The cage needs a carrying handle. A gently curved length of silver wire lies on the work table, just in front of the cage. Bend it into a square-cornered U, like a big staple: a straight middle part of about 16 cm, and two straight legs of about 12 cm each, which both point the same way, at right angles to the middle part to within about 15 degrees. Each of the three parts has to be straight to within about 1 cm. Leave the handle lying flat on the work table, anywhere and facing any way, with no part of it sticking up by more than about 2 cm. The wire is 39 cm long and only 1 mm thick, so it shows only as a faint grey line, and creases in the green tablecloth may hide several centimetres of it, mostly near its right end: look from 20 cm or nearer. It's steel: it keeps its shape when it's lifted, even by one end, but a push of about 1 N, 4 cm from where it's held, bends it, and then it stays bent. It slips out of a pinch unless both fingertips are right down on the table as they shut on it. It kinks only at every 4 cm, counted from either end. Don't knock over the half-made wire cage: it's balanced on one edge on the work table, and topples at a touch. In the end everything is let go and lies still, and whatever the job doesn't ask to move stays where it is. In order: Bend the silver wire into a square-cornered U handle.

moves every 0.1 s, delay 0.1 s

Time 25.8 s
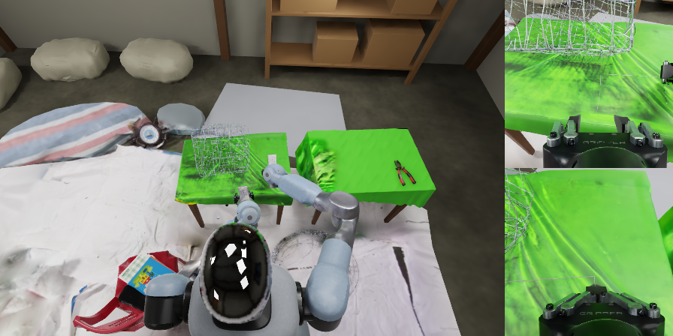C556 R510816456496582557600501506003e573725351 L475795412486571569598500519050e428781303

R500500500500499500515
hold
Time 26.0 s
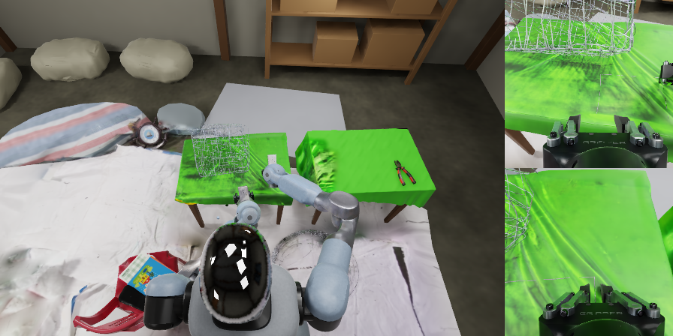C556 R510816456496582557600501506017e573725351 L475795412486571569598500519050e428781303

hold
hold
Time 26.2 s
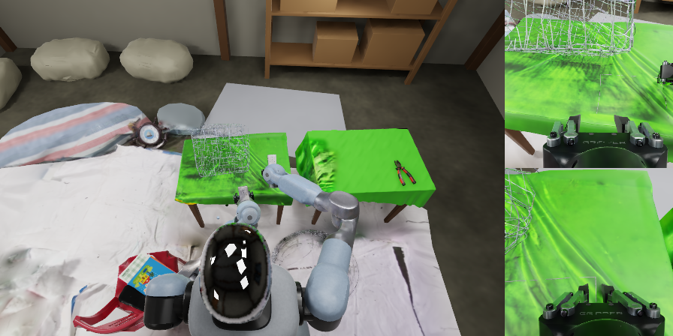C556 R509816456495582557600501507019e573725351 L475795412486571569598500519050e428781303

hold
R501492496500500499506
R501485491500500500506
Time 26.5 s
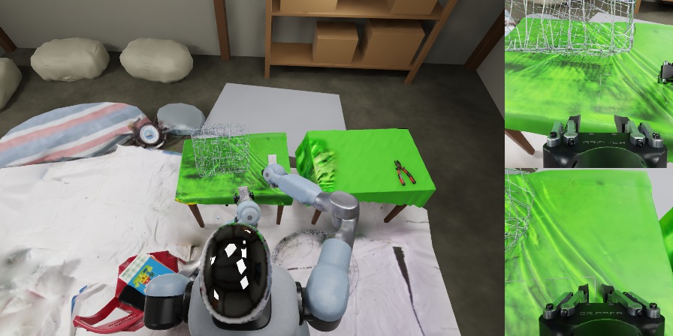C556 R510816456496582557600500506020e573724351 L475795412486571569598500519050e428781303

R497471483
R496462476
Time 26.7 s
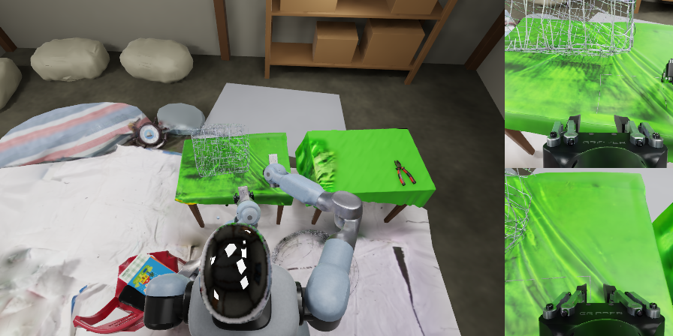C556 R512813454497582557600500505024e576723350 L475795412486571569598500519050e428781303

R493460475
R492463476
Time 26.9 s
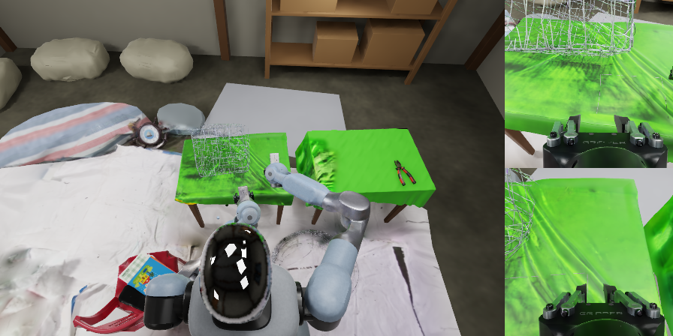C556 R513805450497582557600500505025e581720349 L475795412486571569598500519050e428781303

R493479485
R494492494
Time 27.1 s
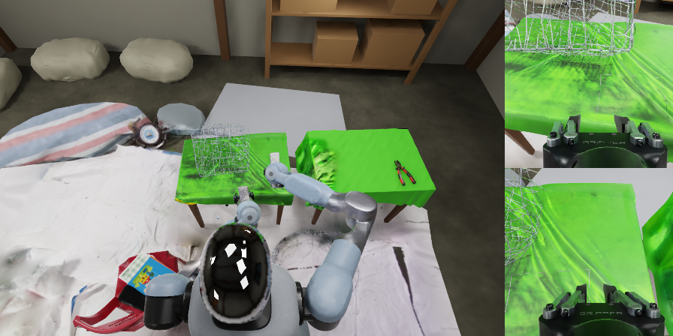C556 R512799446497582557600500505025e584718347 L475795412486571569598500519050e428781303

R496500496
R497500497
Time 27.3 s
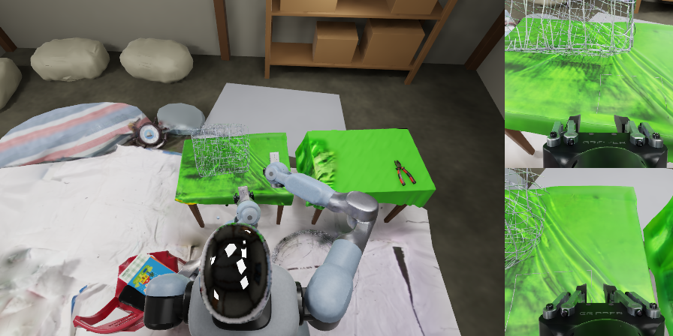C556 R511797446496582557600501506025e584717347 L475795412486571569598500519050e428781303

R497500497
R497500497
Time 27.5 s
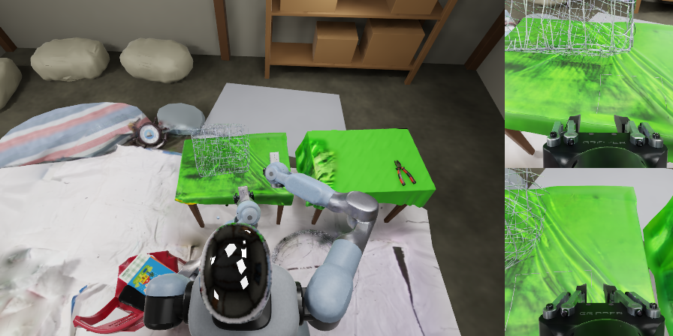C556 R511797446496582557600501506025e584717347 L475795412486571569598500519050e428781303

R498500498
hold
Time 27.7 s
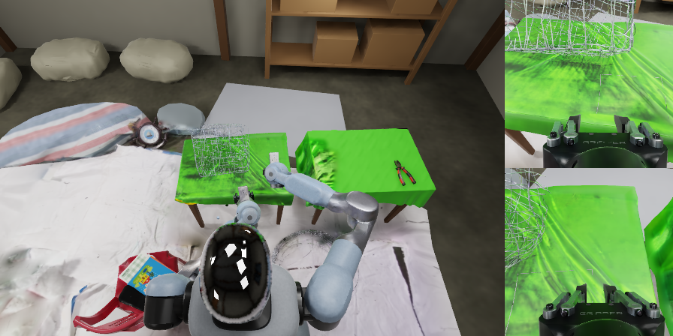C556 R511797445496582557600501507025e584717347 L475795412486571569598500519050e428781303

hold
hold
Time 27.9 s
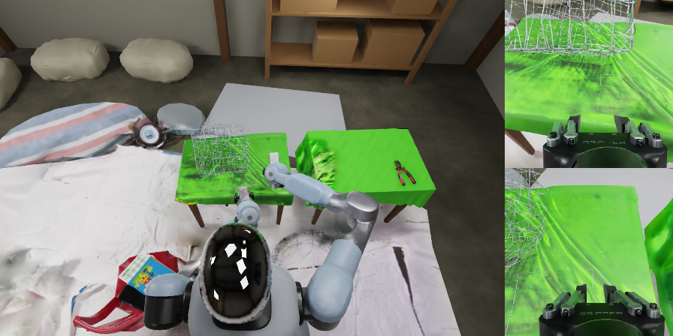C556 R511797445496582557600501507025e584717347 L475795412486571569598500519050e428781303

hold
hold
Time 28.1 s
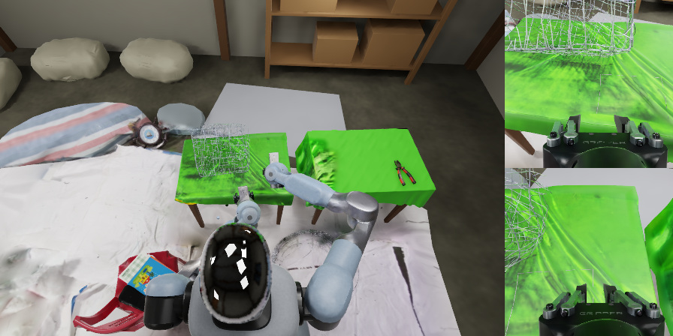C556 R511797445496582557600501507025e584717347 L475795412486571569598500519050e428781303

hold
hold
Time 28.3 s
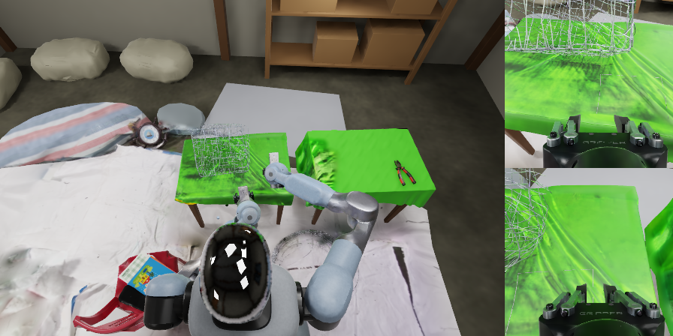C556 R511797445496582557600501507025e584717347 L475795412486571569598500519050e428781303

hold
hold
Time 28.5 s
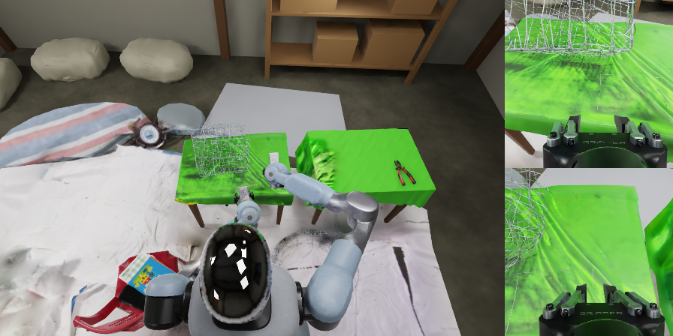C556 R511797445496582557600501507025e584717347 L475795412486571569598500519050e428781303

hold
hold
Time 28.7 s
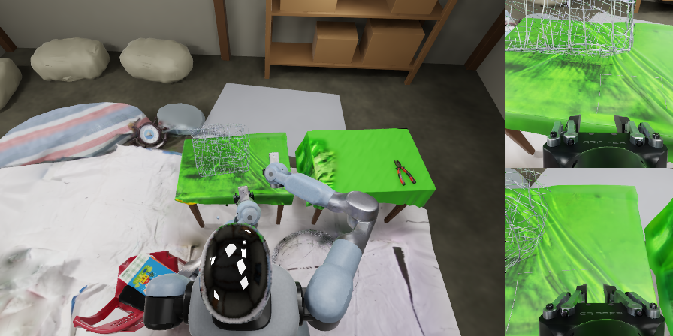C556 R511797445496582557600501507025e584717347 L475795412486571569598500519050e428781303

hold
hold
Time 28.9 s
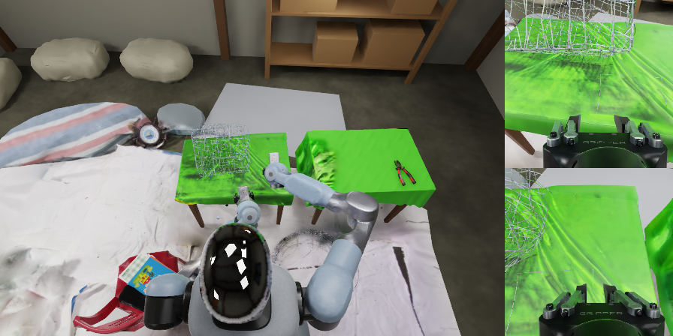C556 R511797445496582557600501507025e584717347 L475795412486571569598500519050e428781303

done
